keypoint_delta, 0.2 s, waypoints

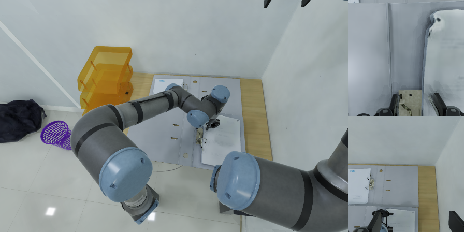R 264 269 484, 6 87 48, 99 -1 -11, 88. L 90 876 443, -17 98 2, 98 17 -13, 51. Camera 1004, -6 86 51, 100 7 0

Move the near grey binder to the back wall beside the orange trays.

L506461509448493507528503497
